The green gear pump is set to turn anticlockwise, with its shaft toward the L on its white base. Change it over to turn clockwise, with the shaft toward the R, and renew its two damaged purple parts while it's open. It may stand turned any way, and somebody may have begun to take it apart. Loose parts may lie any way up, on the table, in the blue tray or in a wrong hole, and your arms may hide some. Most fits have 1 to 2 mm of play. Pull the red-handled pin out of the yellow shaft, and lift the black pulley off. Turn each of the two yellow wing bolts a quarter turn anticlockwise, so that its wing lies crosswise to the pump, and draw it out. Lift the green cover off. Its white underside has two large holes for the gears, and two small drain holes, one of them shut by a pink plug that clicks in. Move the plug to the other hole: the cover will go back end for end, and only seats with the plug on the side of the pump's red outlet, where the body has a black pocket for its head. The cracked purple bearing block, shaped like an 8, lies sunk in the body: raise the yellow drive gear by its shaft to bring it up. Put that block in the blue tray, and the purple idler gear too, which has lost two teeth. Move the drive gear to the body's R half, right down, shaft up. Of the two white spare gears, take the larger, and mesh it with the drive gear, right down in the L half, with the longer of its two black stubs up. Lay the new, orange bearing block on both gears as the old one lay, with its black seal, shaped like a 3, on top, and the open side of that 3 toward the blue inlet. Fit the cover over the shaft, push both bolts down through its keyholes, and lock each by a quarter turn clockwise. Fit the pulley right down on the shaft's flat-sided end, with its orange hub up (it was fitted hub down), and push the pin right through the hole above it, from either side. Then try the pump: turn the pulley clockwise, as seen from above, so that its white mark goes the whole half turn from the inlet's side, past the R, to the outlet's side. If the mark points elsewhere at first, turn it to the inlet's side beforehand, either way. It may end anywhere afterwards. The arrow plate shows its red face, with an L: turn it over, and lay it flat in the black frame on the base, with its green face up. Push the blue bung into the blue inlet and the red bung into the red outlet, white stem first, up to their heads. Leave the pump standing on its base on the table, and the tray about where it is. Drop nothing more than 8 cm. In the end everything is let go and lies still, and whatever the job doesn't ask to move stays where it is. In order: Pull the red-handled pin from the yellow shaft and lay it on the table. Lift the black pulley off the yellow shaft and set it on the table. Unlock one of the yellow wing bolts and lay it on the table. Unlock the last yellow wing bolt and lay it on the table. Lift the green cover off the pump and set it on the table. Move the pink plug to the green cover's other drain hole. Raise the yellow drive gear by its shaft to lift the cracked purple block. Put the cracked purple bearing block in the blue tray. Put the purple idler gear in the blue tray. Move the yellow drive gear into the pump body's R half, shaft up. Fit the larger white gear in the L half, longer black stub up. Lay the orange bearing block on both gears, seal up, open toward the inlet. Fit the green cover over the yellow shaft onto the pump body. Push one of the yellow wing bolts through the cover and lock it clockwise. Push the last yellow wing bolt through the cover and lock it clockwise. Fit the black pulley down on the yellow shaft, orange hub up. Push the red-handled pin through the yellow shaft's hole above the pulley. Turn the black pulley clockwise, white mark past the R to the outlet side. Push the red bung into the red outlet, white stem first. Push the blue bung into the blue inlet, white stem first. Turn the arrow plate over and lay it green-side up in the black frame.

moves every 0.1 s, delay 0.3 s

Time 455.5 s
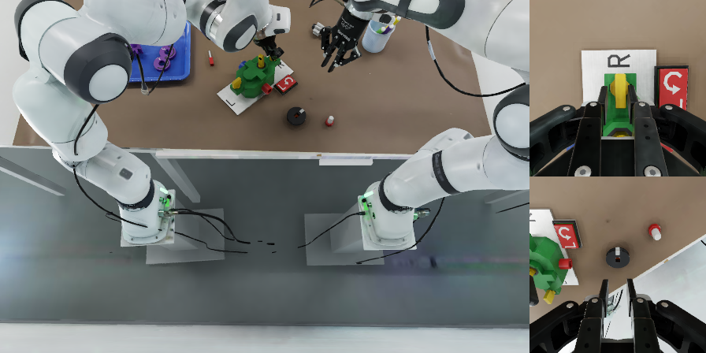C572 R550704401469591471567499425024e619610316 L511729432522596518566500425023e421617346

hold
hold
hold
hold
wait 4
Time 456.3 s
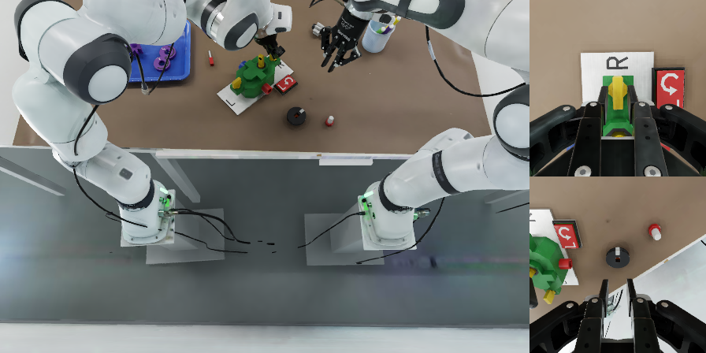C572 R550704401469591471567499425024e619610316 L512728432522596518565500424023e421617346

hold
R498504498501499500540 L498496500
R496508496501498500540 L497492499
R490519491503495498540 L495483498
R484529486504493497540 L494475496
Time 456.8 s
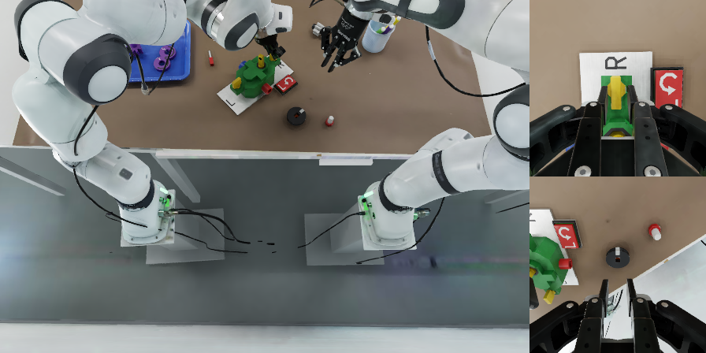C572 R550704401469591471567499425024e618610316 L512728432521596518565500424023e421617345

R480539482506490496538 L489468494
R478544480508489495525 L484465493
R480545481508488495513 L481465493
R482544482508487495500 L471469494
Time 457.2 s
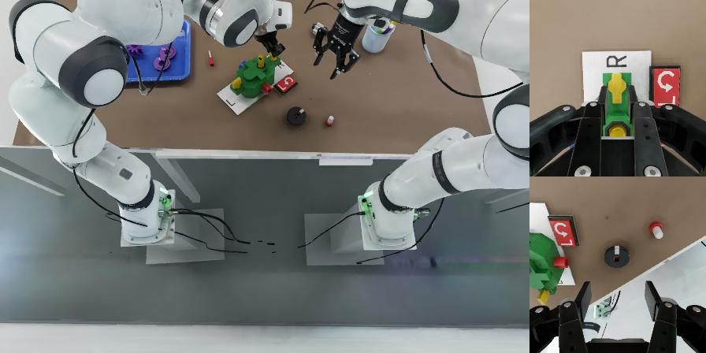C572 R546709398472591470570498428075e617610317 L511722431521596518566500425023e419615342

R483543483509487495500 L462474494
R483542484509486495500 L454478494
R487539486508488496500 L449482494
R491536489506490497500 L447483493
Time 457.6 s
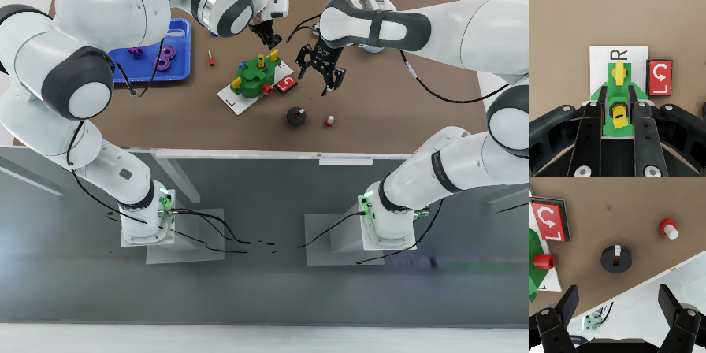C572 R538721391479594473576498435088e614609319 L506711429521596518567499426023e415613334

R494533492506492498500 L447484493
R498524497505493499500 L461491494
R500518499504495499500 L460493494
R502514500503496500500 L458495493
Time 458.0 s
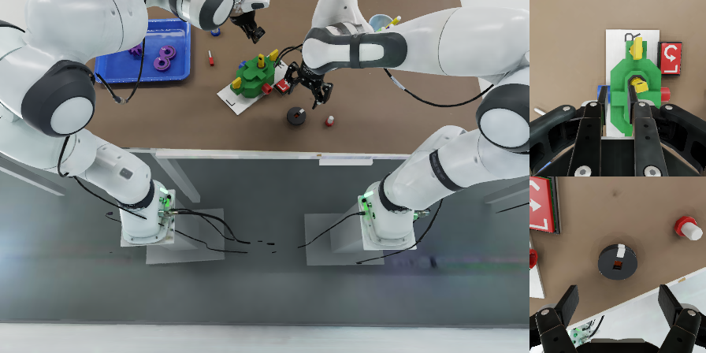C572 R533731386485596475581498442088e610609322 L493704429521596518567499426023e409611326

R502513501503496500500 L452495494
R502511501503496501500 L462497495
R502509500503497501500 L460498494
R501507500503497501500 L458499493
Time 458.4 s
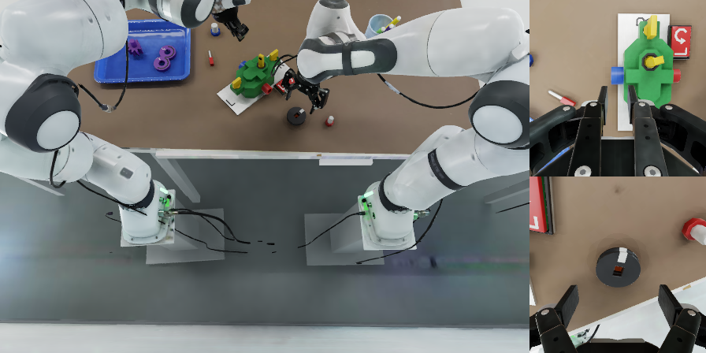C572 R532735386486596476582497443088e607609323 L482701427521596517567499426023e404611318

R501505500503497501500 L452500493
R501504500503497501500 L461501495
R501504500503497501500 L460503494
R501504500503497501500 L460505494
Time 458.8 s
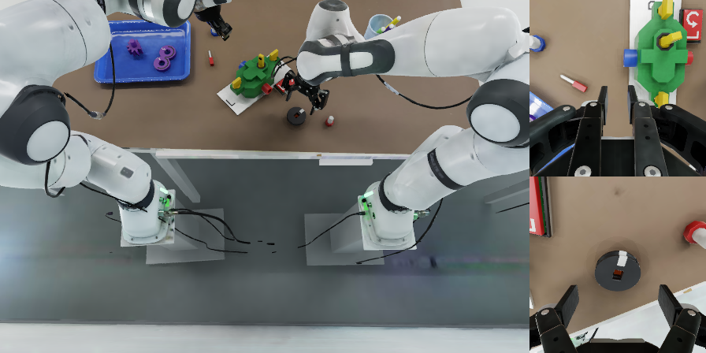C572 R533736386486596476582498443088e607609324 L470700426521596517567499426023e400612313

R501504500502497501500 L459507494
R501504500502497501500 L463506495
R502504500502498501500 L468506495
R502503501 L473506495
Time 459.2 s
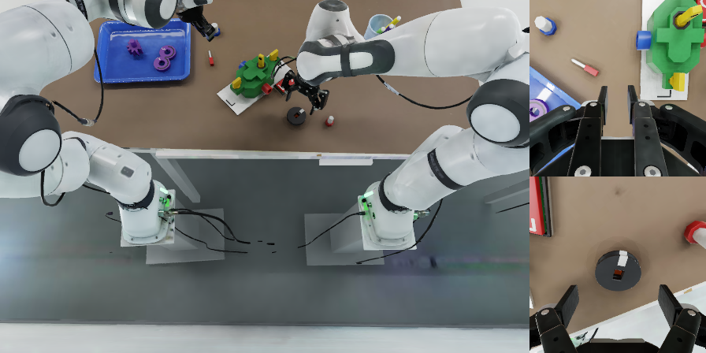C572 R532736386486596476582498443088e607609324 L461700426521596517567499426023e397612308

R502503501 L477506496
R501502500 L479505497
R501502500 L481504498503501500500
R501502500 L483504499503501500500
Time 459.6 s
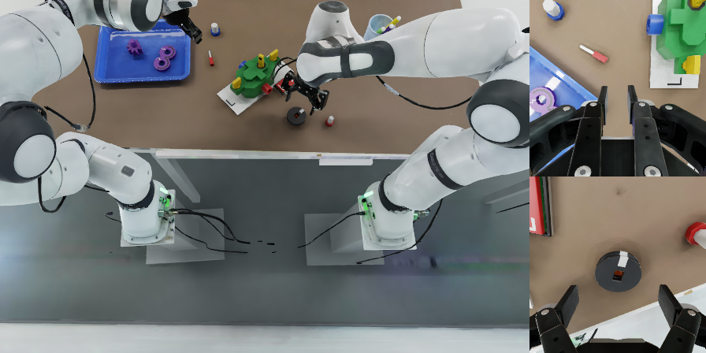C572 R532737386486596477583498444088e607609324 L453702425522596517567498426023e395613305

R501502500 L484504499503502501500
R501502500 L485504499503502501500
R502502500 L485505500503502501500
R502501500 L487504501503501501500
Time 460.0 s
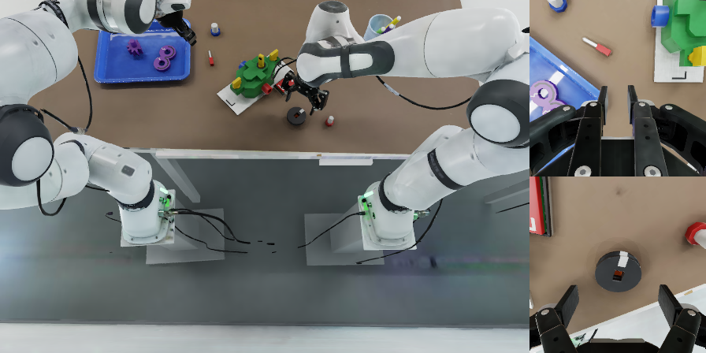C572 R532737386486596477583499444088e607609324 L448703424522596517567498426023e394614303

R502500501 L489503501503501501500
R502499501 L491501502503501501500
R502499502 L492501502504502501500
R502499502 L493500502504502501500
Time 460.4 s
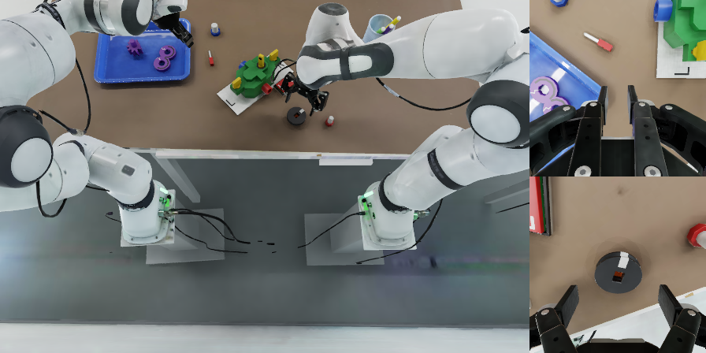C572 R532737385486597478584499445088e607609324 L446704423522596516567497426023e394614302

R502499501 L493500502504502501500
R502499501 L493500502503502501500
R502499501 L493501502503501501500
R502499501 L493501502503501501500
R502499502 L493501502503501501500
R502498501 L493501502503501501500
R501498501 L493501502503501501500
L493501502503501501500
L496500502503501500500
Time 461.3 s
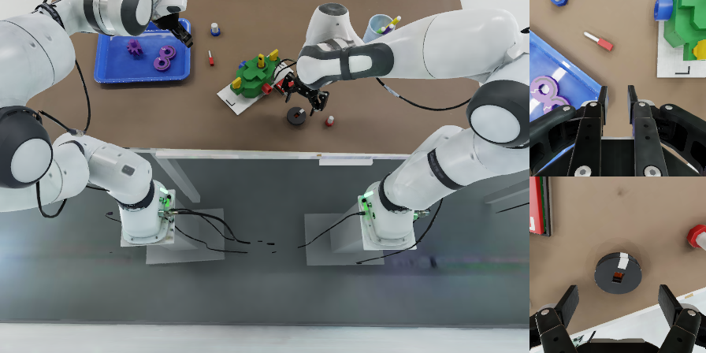C572 R533738386486597478584500445088e607609324 L446704423522596516567497426023e393614302

hold
hold
hold
hold
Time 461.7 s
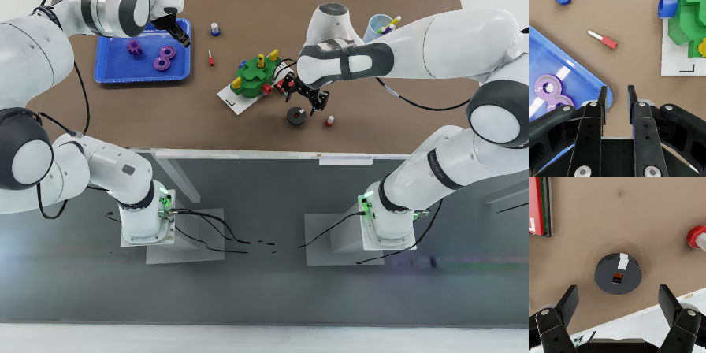C572 R533738386486597478584500445088e607609324 L444704423522596518566499425023e394614301

hold
hold
hold
hold
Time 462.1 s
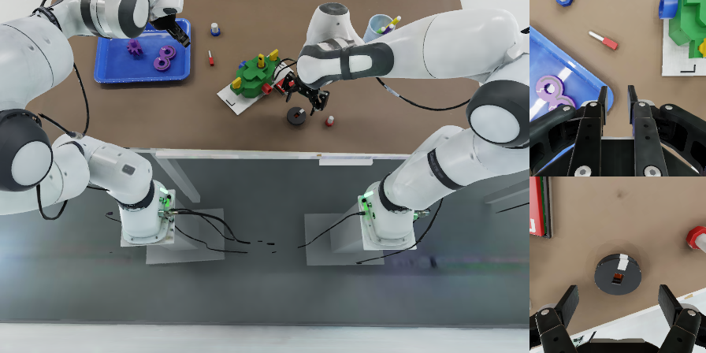C572 R533738386486597478584500445088e607609324 L444704424522596519566499425023e393614301

hold
hold
hold
hold
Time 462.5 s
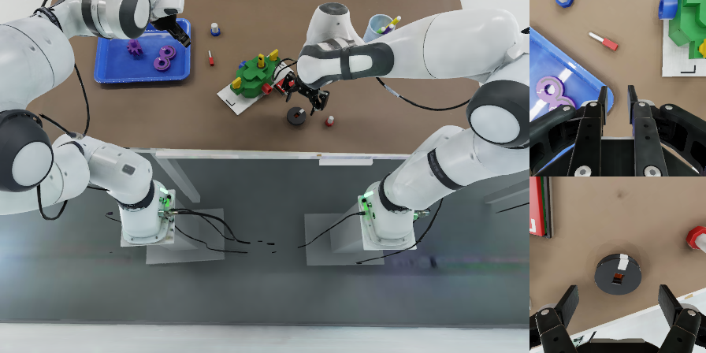C572 R533737386486597478584500445088e607609324 L445704424522596519566500425023e394614300

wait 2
R500506497
R499511496
R499517495
R497521496
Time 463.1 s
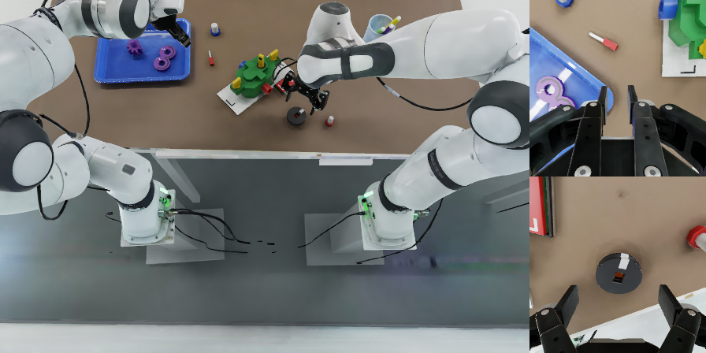C572 R533737386486597478583500445088e607609323 L445704424522596519566500425023e394614300

R496523497
R496522499
R495521500
R495520501
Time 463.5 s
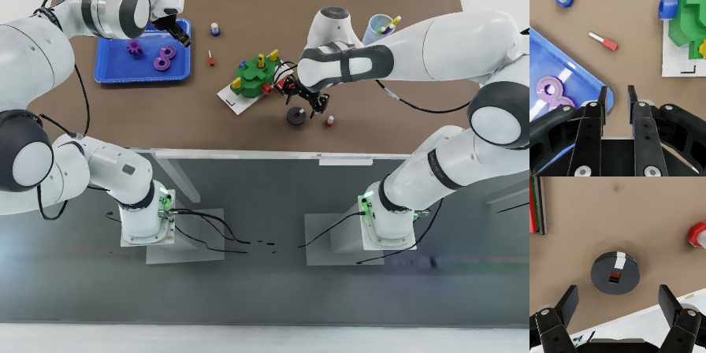C572 R533740384485596478583500445088e606609324 L445704424522596519566500425023e394614300

R494519501
R494517501
R494517501
R494517500
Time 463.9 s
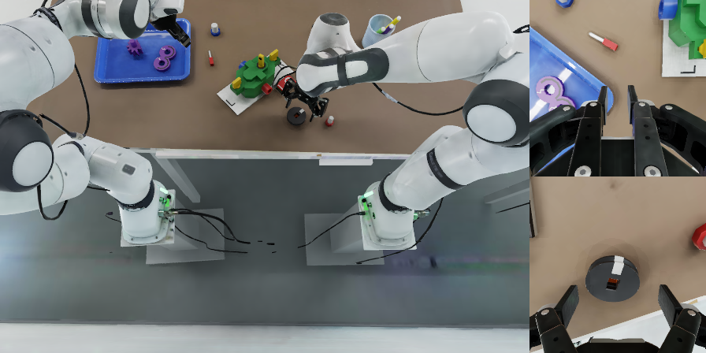C572 R533743383485596478583500445088e605609325 L445704424522596519566500425023e394614300

R494515500
R494513500
R494511501
R494509501
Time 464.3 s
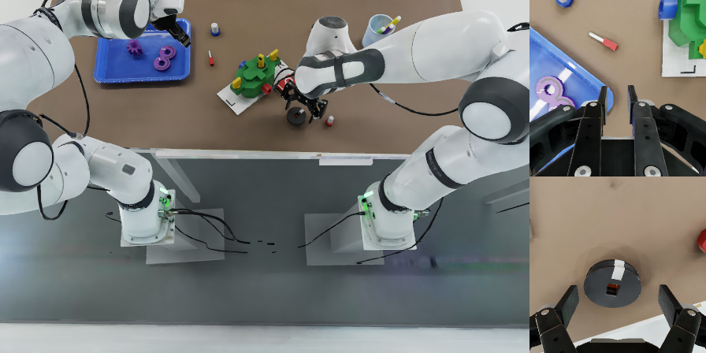C572 R533745383485596478583500445088e603610326 L445704424522596519566500425023e394614300

R495508501
R496506502
R496505503
R496505503
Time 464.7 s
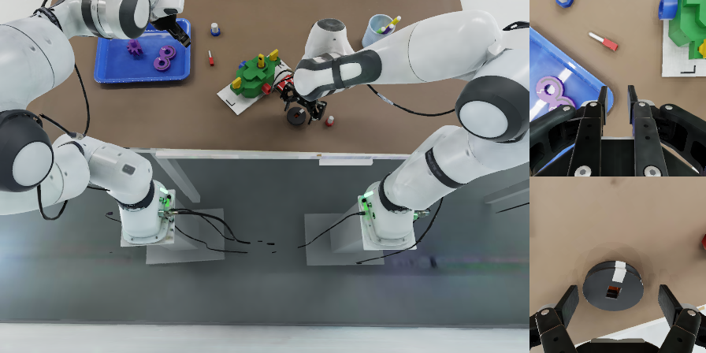C572 R532747382485596478584500445088e603610327 L445704424522596519566500425023e394614300

R497505502
R497504502
R497504502
R497503503
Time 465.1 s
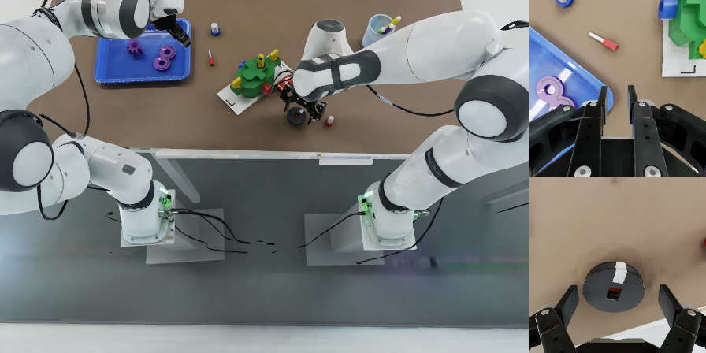C572 R532747382485596478584500445088e602610327 L445704424522596519566500425023e394614300

R497503503
R497503503
R497503502
R497503502
R497503502
R497502503
R498502503
R498501503
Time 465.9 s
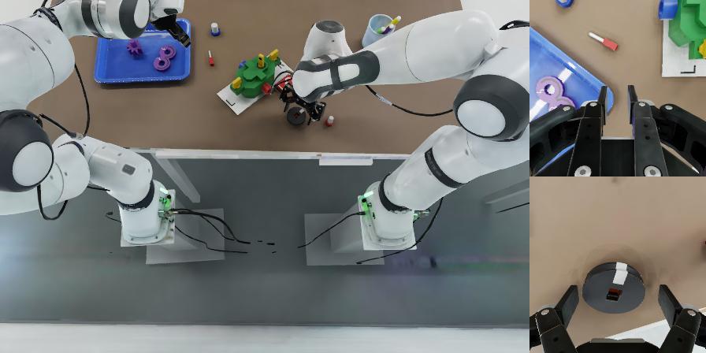C572 R532748382486597478584500445088e602610327 L445704424522596519566500425023e394614300

R498501503
R498501503
R498501503
R498501503
R498501503
R498501502
R498501502
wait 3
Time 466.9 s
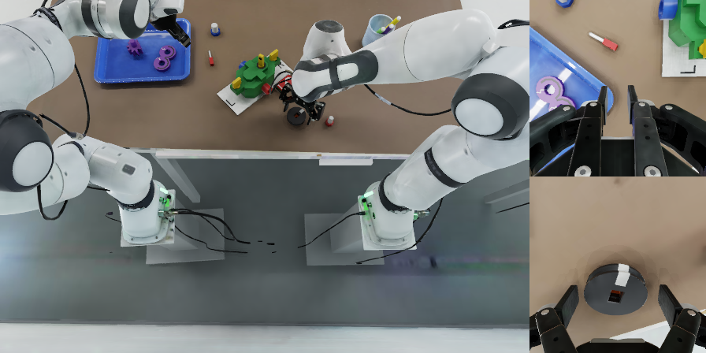C572 R531748383486597478584500445088e601610328 L445704424522596519566500425023e394614300

hold
hold
R500500500500500500460
R500500500500500500460
R500500500500500500460
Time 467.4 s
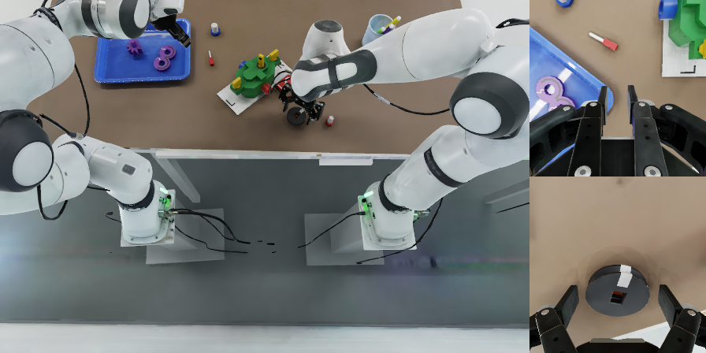C572 R531748383486596478584500445088e601610328 L445704424522596519566500425023e394614300

R500500500500500500460
R501500499500500499460
R500500499500500500460
R500500499500500500460
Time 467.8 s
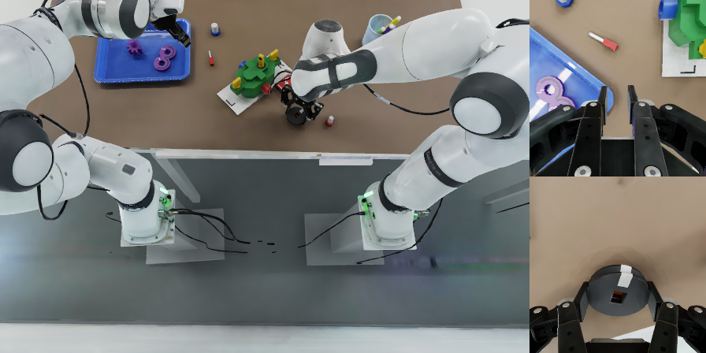C572 R531748383486597478584500445065e601610328 L445704424522596519566500425023e394614300

hold
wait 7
R501495500 L501500499500500499533
R501490500 L503500499499500497533
R497480503500501504490 L507500497499500492532
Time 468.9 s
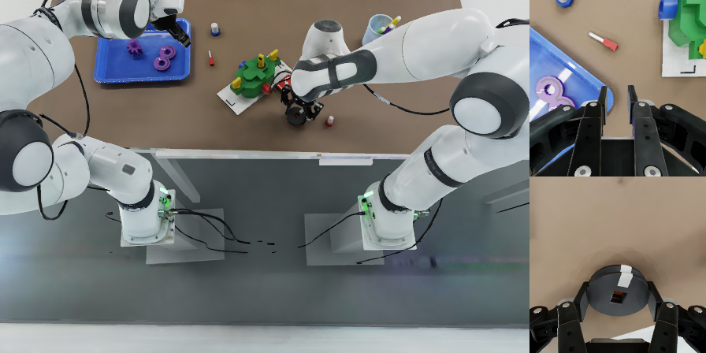C572 R531748383486597478584500445065e601610328 L445704424522596519566500425023e394614300

R494469506500501508490 L510500496498500488518
R489463509500501515490 L514500494497500483505
R487460510500501521490 L518500493497500479500
R487461510500501525490 L521499492497500476500
